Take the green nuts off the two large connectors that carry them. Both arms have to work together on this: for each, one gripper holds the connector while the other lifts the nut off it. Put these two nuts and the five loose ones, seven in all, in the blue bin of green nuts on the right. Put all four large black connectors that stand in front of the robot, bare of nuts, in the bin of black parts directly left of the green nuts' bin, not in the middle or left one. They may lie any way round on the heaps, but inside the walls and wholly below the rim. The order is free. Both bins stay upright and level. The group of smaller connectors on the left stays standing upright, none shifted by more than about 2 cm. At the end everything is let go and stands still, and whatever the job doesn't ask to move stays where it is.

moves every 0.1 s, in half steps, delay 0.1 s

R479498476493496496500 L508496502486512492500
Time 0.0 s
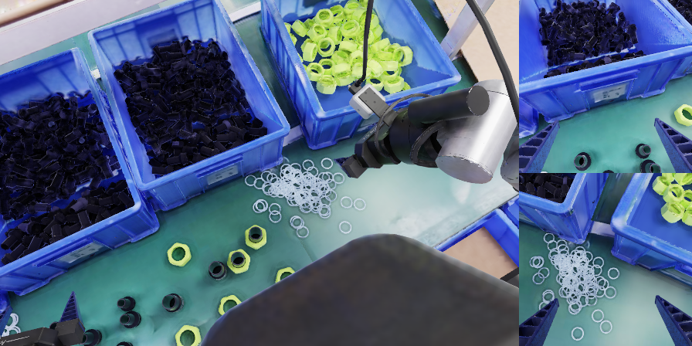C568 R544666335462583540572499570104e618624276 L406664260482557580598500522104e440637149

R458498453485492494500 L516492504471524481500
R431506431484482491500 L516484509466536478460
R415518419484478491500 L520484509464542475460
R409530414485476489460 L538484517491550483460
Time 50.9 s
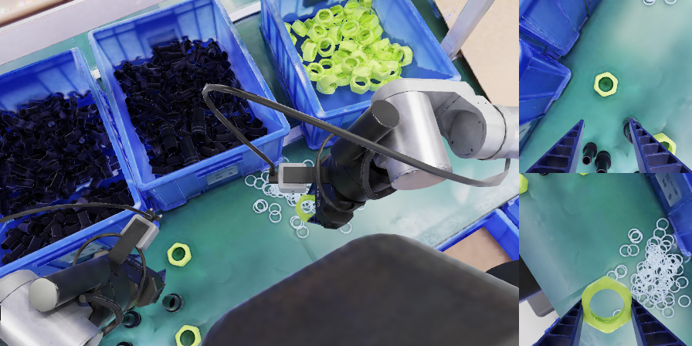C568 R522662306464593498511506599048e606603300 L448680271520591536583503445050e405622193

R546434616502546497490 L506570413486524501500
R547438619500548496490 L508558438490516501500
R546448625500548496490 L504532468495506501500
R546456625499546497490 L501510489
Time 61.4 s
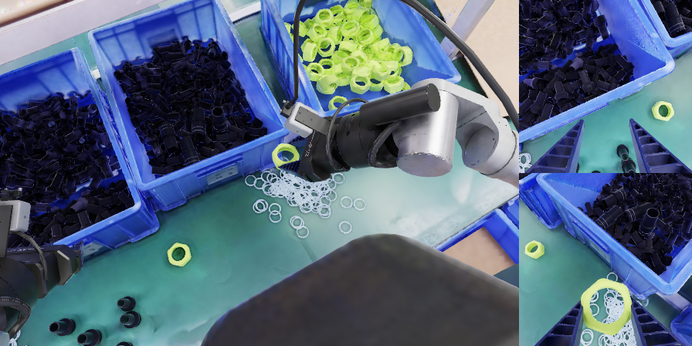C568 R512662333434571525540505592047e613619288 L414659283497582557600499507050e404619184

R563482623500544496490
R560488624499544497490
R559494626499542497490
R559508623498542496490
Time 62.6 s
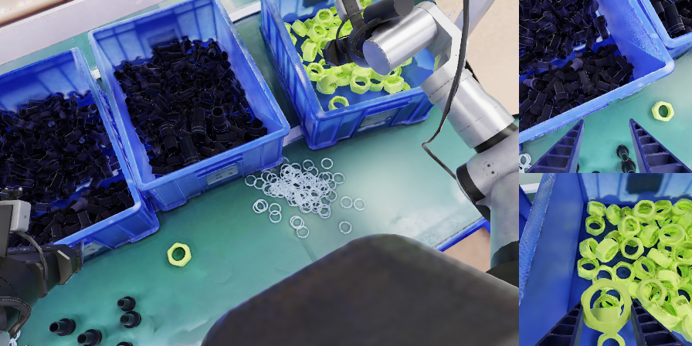C568 R542682406477574563594501533047e585623304 L415659283497582558600499507050e404619184

R500608541497518498490
R496578523496510500517
R497548510497504501517
R500520504500502500515
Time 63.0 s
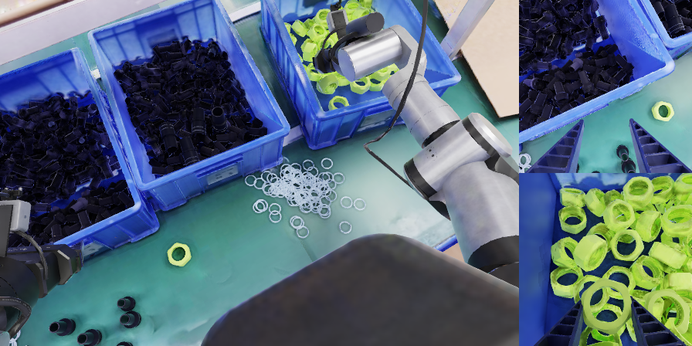C568 R542698413483575564597500526060e570625308 L415659283497582558600499507050e404619184

R497508498
R496502500
R497502498
R495504497
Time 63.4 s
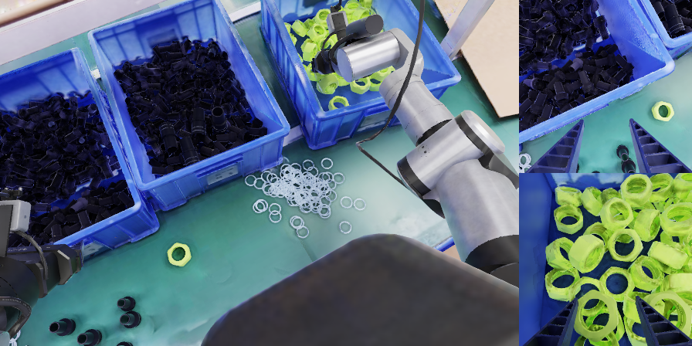C568 R542698413483575564597500525062e568624308 L415659283497582558600499507050e404619184

R495504497
R498504496
hold
hold
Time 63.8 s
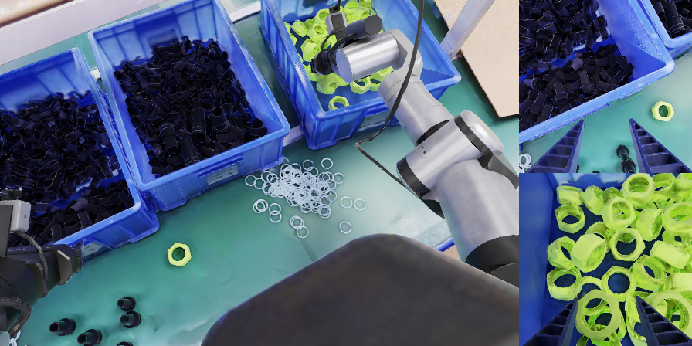C568 R541698412483575564597500525062e569625308 L415659283497582558600499507050e404619184

hold
R503474490500498500500
R505446482
R505402471502490501500
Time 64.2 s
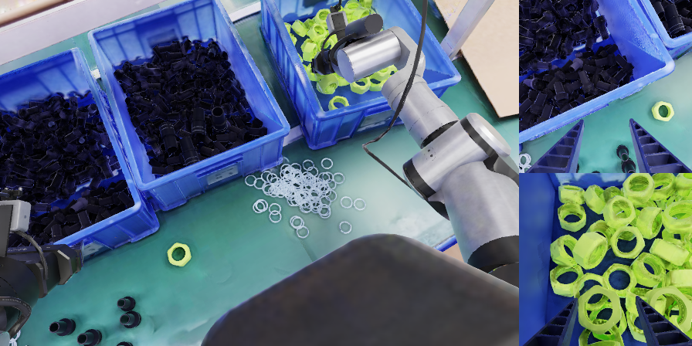C568 R543694410483575563597501525062e575624307 L415659283497582558600499507050e404619184

R501376454502484501500
R496366442503480499500
R486374432503478499500
R476388417503476499500
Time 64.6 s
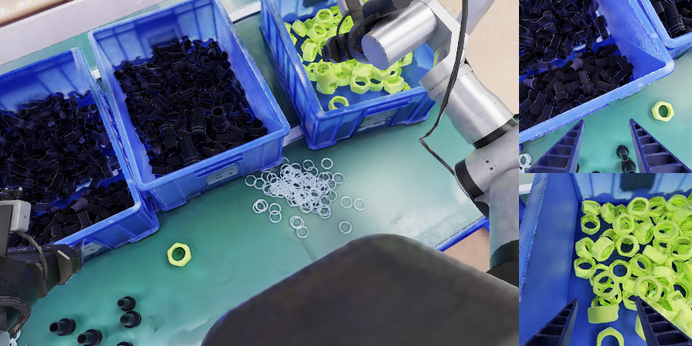C568 R542669398475576560593501537062e592620304 L415659283497582558600499507050e404619184

R468400403503476499500
R452426390500474500500
R442446384502472501500
R432476381503472499500
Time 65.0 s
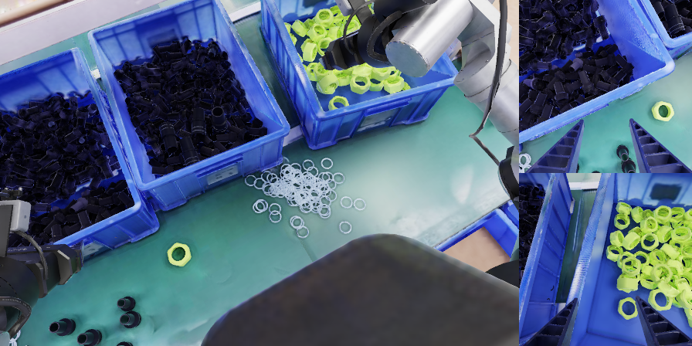C568 R533653376464576555585502553062e602616300 L415659283497582558600499507050e404619184

R425494381501472498500
R420514383501470498500
R417526383500468500500e483538493
R418540386500468500500e475546495
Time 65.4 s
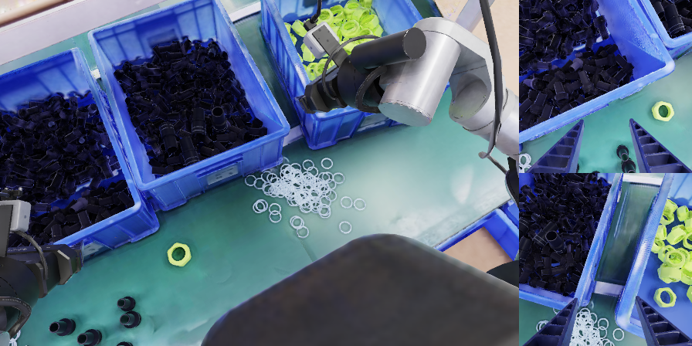C568 R517655352454576547572501569062e602619298 L415659283497582558600499507050e404619184

R415544391500470500500
R414552393498470499500
R412552397500470500500
R412558399500470500500
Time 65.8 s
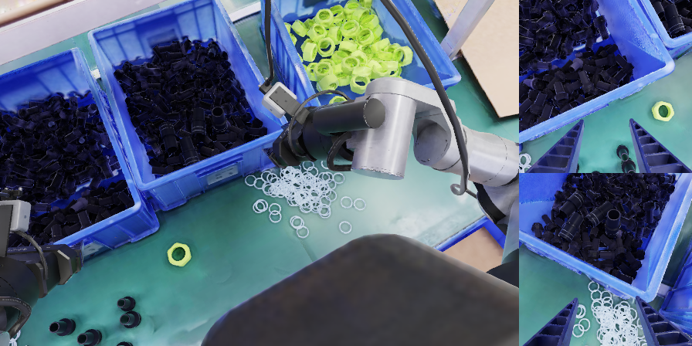C568 R500666331446576536556500583062e595629297 L415659283497582558600499507050e404619184

R411560401500470500500
R410562403500472500500
R412564404500474500500
R413568407500476500500
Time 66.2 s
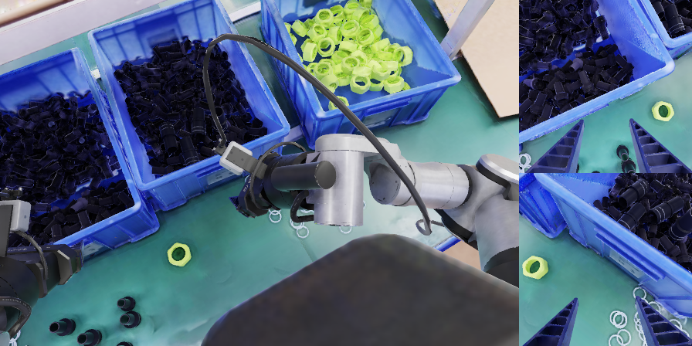C568 R481679311440576525539500592062e583639294 L415659283497582558600499507050e404619184

R414570409498478499500
R414572412498480499500
R413572414500482500500
R431560431500486500500
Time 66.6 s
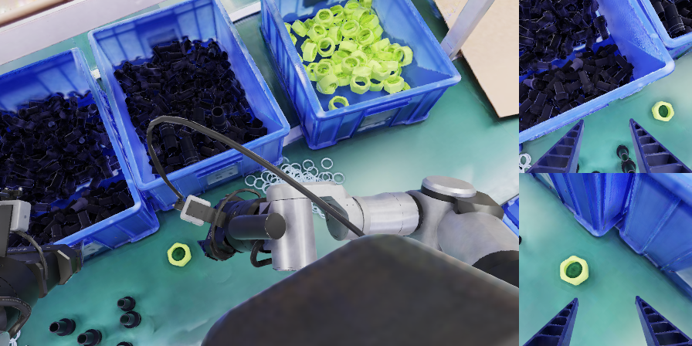C568 R463694293437576516525500597062e569647289 L415659283497582558600499507050e404619184

R447546447500490500500
R472524477e475514479
R491506492e491508488
hold
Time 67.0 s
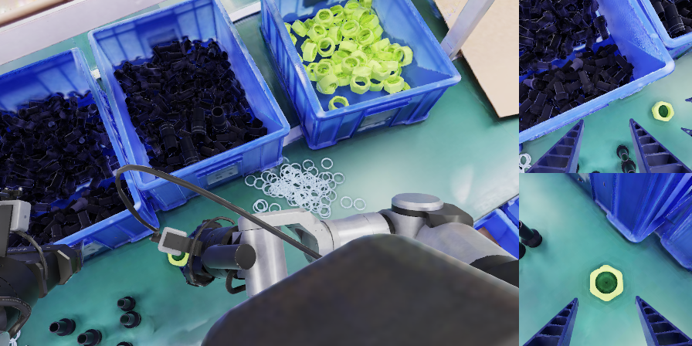C568 R457700286437576513520500598062e562651284 L415659283497582558600499507050e404619184

hold
hold
R486524504
R474550506
R475560504
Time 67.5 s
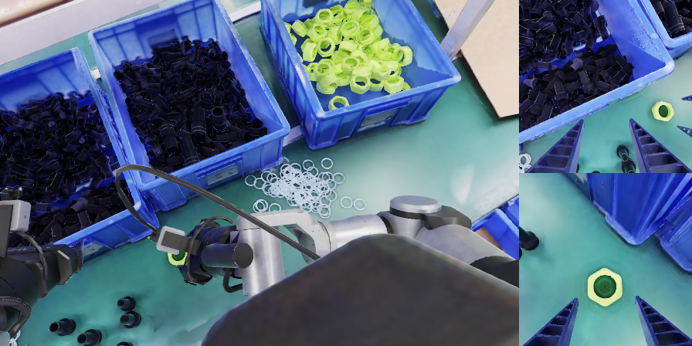C568 R454704287436576513521500598062e561651283 L415659283497582558600499507050e404619184

R479556504
R482544503
R484534504
R489516503500500500460
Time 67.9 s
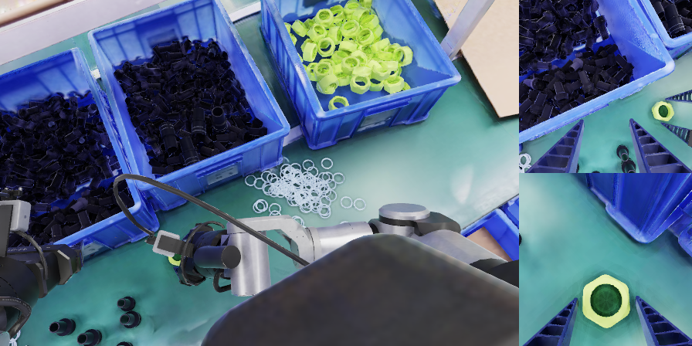C568 R450714288437576513521501598062e557652281 L415659283497582558600499507050e404619184

R496504502500500500460e495492513
R497498501500498500460e498490515
R499498502502498501460
R499500502500500500460
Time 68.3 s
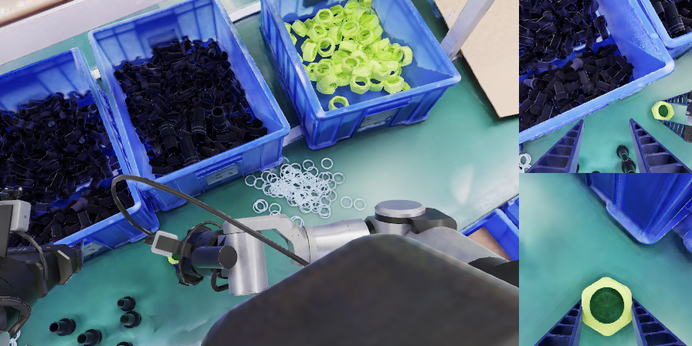C568 R449714288437576513520501598048e557652282 L415659283497582558600499507050e404619184

R500500500500500500460
R517472503
R531444502500502500490
R556420518501510503490
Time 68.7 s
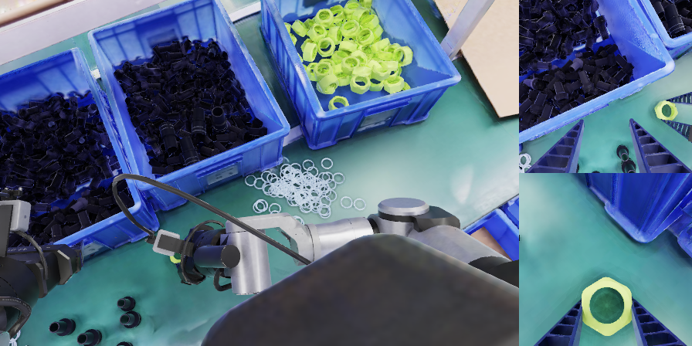C568 R453709288437577513521500598048e561651284 L415659283497582558600499507050e404619184

R576408532501516503490
R589408546502520501490
R589410551502520504490
R592418561502524504490
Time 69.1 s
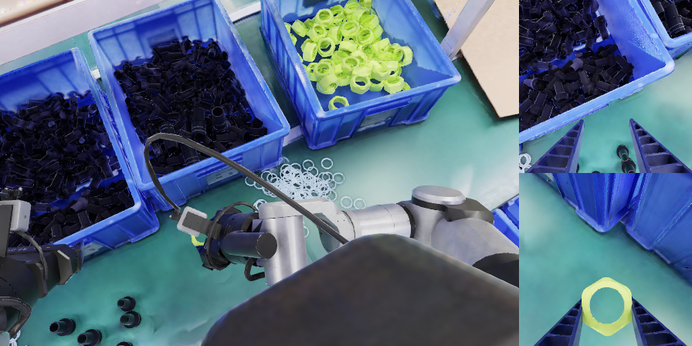C568 R471691297439576523535499594048e573647288 L415659283497582558600499507050e404619184

R592424569501526503490
R594432577501528503490
R596436582503530502490
R597444585502530501490
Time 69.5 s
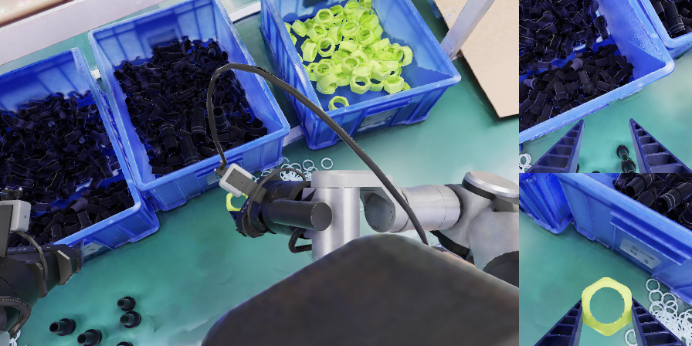C568 R491677313444575536553499585048e588640290 L415659283497582558600499507050e404619184

R595450588502532501490e564468493
R595456596503534502490e559472485
R598462595503536502490
R597468601505536503490
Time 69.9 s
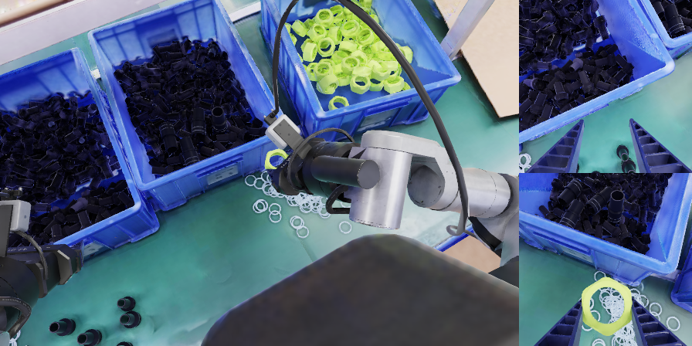C568 R511668332454574549572499570047e600633289 L415659283497582558600499507050e404619184

R596474603505536503490
R595480605503538502490
R595484605503536502490
R594492606503536502490
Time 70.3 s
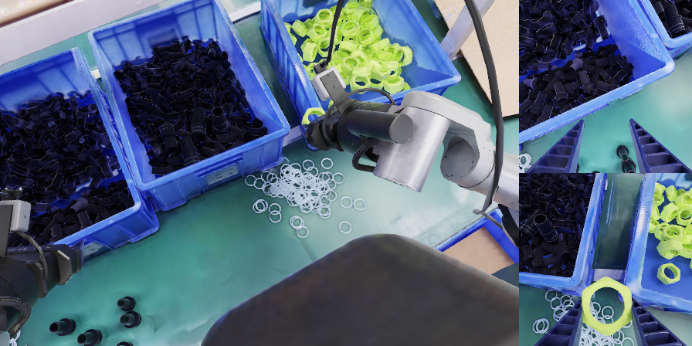C568 R530663353467571562587498549047e607628288 L415659283497582558600499507050e404619184

R594498609502536501490
R591504612501534503490
R588506612502532504490
R586516611503532502490
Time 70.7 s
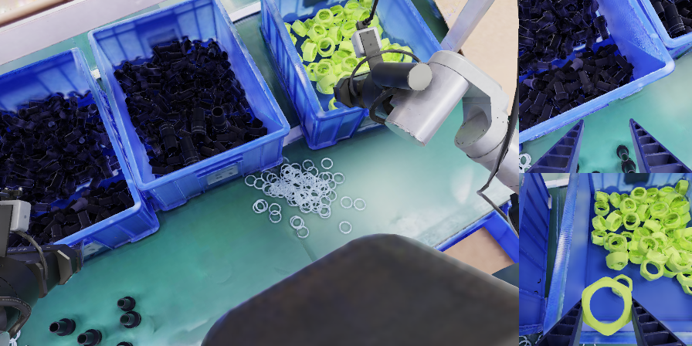C568 R549664376482570569596499526047e607626289 L415659283497582558600499507050e404619184

R583524612502532501490
R576538610501528503490
R573546611501528503490
R566568602500526500490
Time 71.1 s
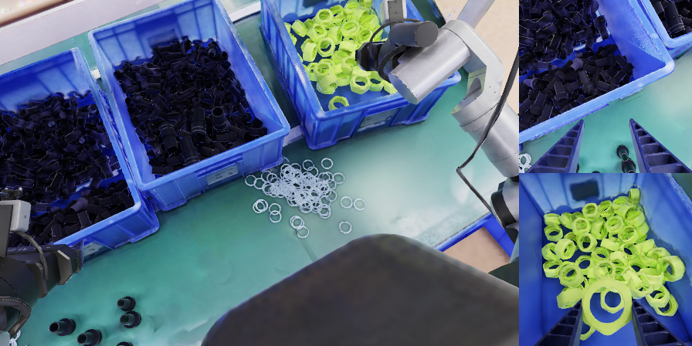C568 R565671399496568573600500505047e600627295 L415659283497582558600499507050e404619184

R556580596502522501490
R539592573499518502490
R527592557499516502490
R511568534500508500516
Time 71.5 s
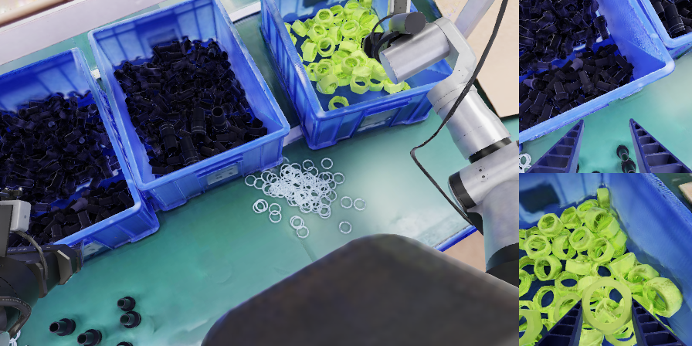C568 R574688416505567574600501492047e586628302 L415659283497582558600499507050e404619184

R506546517498504499516
R502520508500500500514
R499506502
hold
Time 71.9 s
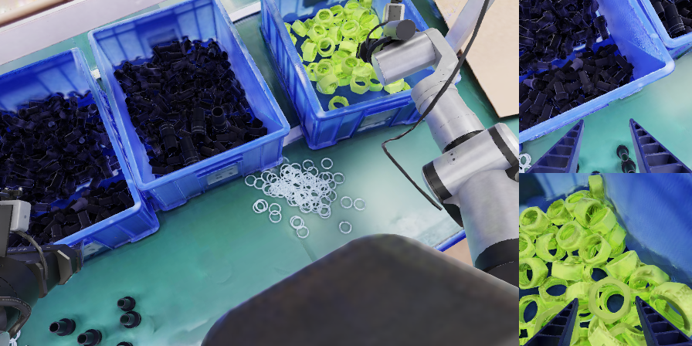C568 R575694418506568573600501491062e579627305 L415659283497582558600499507050e404619184

hold
R497466489
R497434477
R495394460
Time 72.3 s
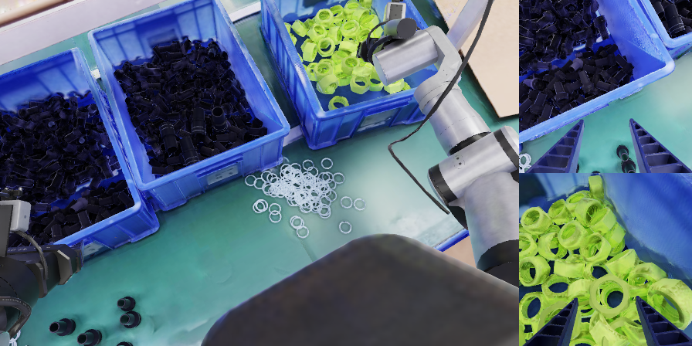C568 R575687415506568573600501491063e585627303 L415659283497582558600499507050e404619184

R491374444
R489386450
R491412460
R497456477
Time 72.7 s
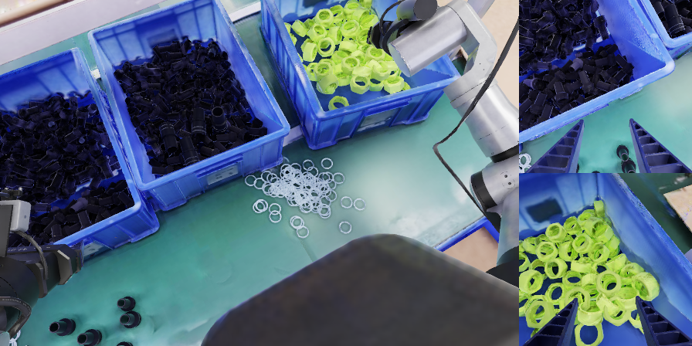C568 R573666405506568573600501491063e596624299 L415659283497582558600499507050e404619184

R499484495
hold
hold
hold
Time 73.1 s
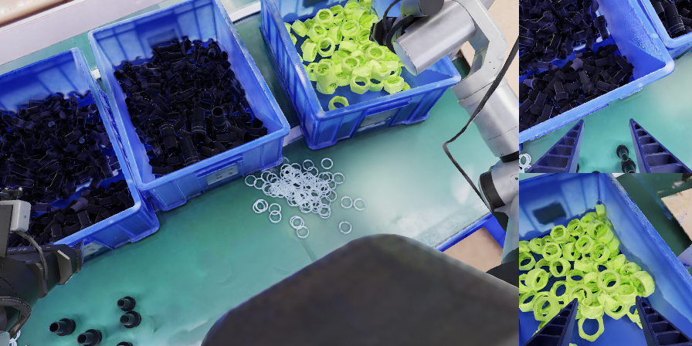C568 R573664404506568573600501492063e598623299 L415659283497582558600499507050e404619184

hold
hold
hold
hold
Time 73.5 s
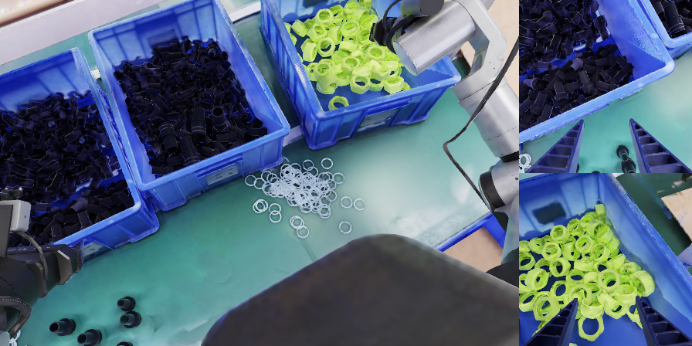C568 R573664404506568573600501491063e598623299 L415659283497582558600499507050e404619184

hold
hold
hold
hold
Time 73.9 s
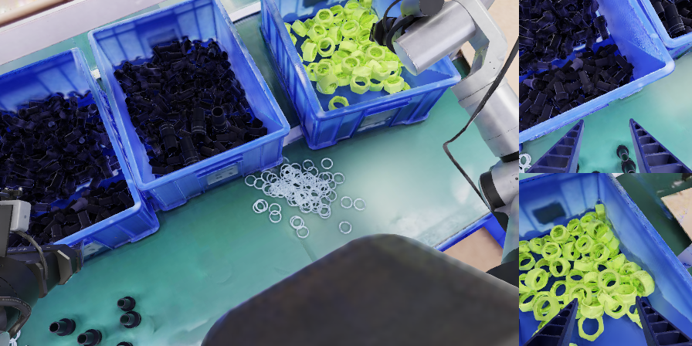C568 R573664404506568573600501491063e598623299 L415659283497582558600499507050e404619184

hold
hold
hold
hold
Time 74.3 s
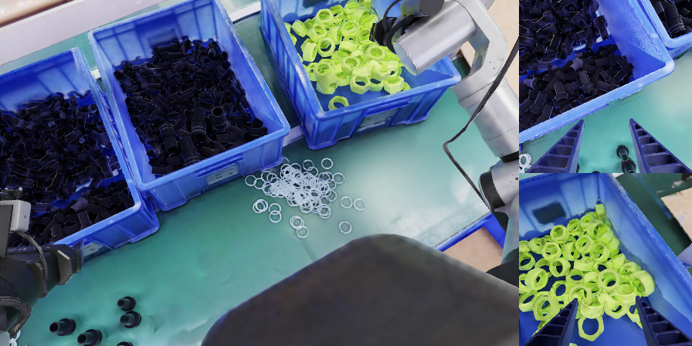C568 R573664404506568573600501491063e598623299 L415659283497582558600499507050e404619184

done
